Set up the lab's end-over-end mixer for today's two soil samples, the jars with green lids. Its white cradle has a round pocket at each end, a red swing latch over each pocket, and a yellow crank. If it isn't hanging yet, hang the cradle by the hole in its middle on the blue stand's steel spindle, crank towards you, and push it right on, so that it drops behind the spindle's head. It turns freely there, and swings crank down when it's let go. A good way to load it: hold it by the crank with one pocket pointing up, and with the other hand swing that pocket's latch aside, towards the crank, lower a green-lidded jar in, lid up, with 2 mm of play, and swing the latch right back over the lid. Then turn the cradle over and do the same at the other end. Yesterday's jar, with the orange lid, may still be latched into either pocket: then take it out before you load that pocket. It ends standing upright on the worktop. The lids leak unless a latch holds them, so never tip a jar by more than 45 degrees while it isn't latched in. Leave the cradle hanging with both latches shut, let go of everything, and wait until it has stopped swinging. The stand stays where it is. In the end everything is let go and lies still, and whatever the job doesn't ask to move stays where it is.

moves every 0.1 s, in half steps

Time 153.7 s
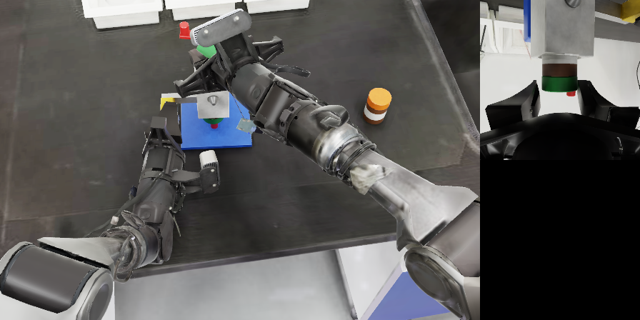C558 R489654393455537581413501451040 L474674380510499600501400499020

R502520498
R502512498
R502508498
R502506498
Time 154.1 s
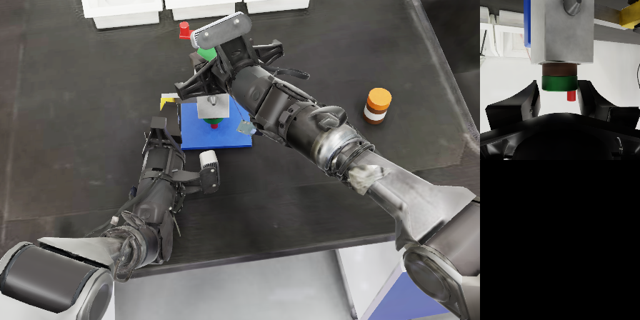C558 R489655393455538581413500451040 L474674380510499600501400499020

R502506500
R500504500
hold
hold
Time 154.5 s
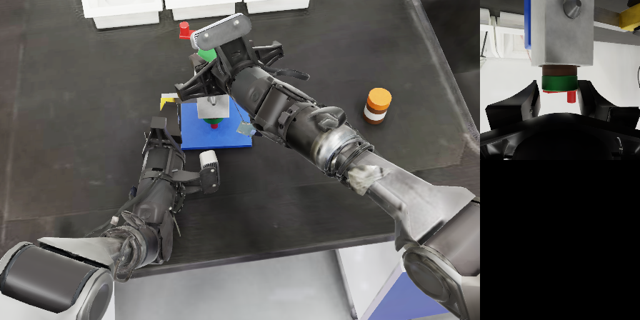C558 R489656393455539581413500451040 L474674380510499600501400499020

hold
hold
R500500500500500500515
R500500500500500500515
